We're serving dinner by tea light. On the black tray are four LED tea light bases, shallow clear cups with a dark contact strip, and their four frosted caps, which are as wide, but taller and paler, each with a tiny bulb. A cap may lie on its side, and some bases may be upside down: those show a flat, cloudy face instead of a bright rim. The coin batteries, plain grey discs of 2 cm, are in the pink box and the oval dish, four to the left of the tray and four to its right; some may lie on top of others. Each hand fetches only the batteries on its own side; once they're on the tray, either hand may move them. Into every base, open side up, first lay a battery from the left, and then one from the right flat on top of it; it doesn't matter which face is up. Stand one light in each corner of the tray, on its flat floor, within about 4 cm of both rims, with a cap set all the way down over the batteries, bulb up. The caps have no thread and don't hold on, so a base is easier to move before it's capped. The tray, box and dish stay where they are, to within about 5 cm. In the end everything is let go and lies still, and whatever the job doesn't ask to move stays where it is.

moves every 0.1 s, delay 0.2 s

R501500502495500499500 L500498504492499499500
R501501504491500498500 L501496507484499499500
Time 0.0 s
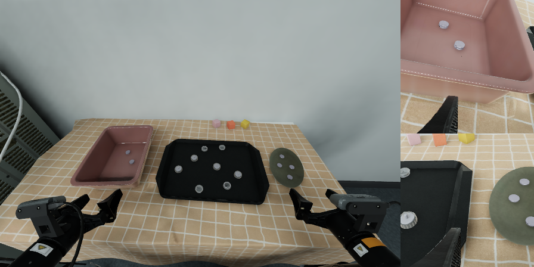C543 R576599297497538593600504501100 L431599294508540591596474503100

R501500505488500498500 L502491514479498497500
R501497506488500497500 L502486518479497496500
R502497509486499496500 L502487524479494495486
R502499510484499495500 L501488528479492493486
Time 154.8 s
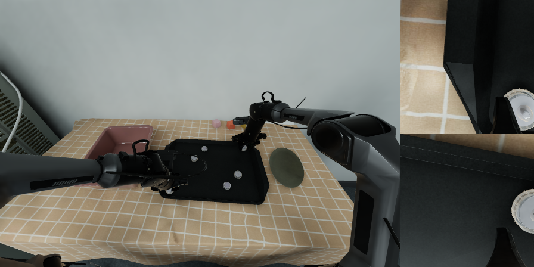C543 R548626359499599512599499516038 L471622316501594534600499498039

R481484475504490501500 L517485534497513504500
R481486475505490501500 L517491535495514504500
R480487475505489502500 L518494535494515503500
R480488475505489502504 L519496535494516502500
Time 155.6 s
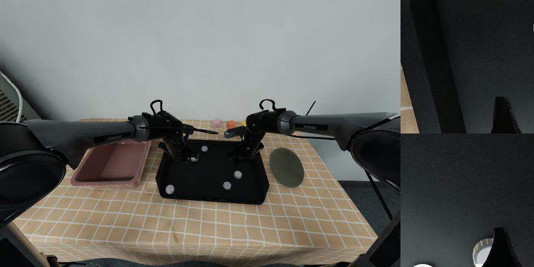C543 R538623336497599510592499539042 L481617341505596526594504467039

R479490474505488503500 L516496526498512497500
R479491475505488503500 L514497521499509497500
R480491478505489503500 L512497517499507497500
R484492488504492503500 L510497511500505498500
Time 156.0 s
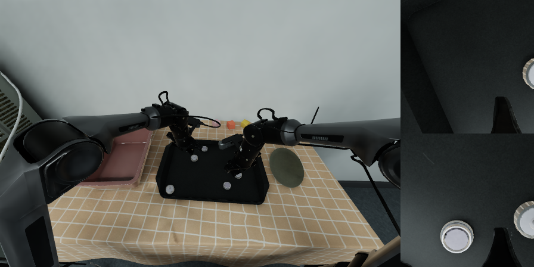C543 R532623323495599510585499553042 L486618351510597523588502453039

R486492492504493503500 L506500504499503498500
R487492494504494503500 L504502500
R488492494504495503500 L503503499
R488492496504495503500 L503501499
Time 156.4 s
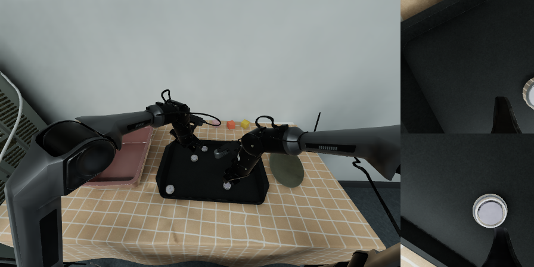C543 R530623318494599509581499559042 L487619353511597522586501449039

R489493497504496503500 L504499499
R489493498504496503500 L504498500
R491492500504497503500 L504498500
R492495504504498503500 L504498500
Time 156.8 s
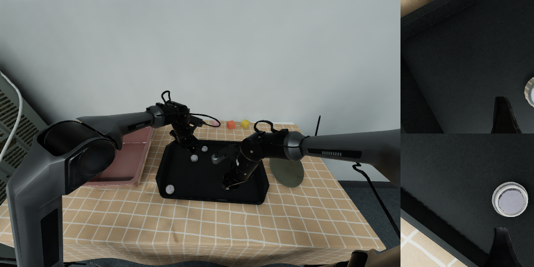C543 R528623314494599509578499563042 L487620353511597521586501449039

R493497506503499503500 L504498500
R494499507503500503500 L504497500
R494498506503500503500 L502498500
R495498506503500502500 L502498500
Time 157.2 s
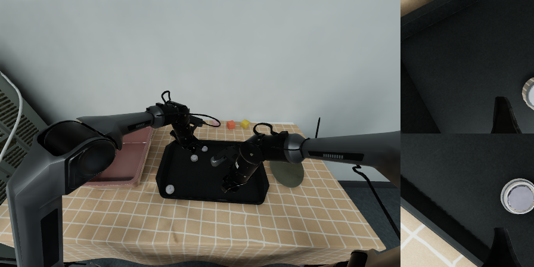C543 R528624313493599509577499564042 L487620353512597521586500450039

R495497506503500502500 L501498500
R494496507503500502500
R494496507503500502500
R494496507503500502500
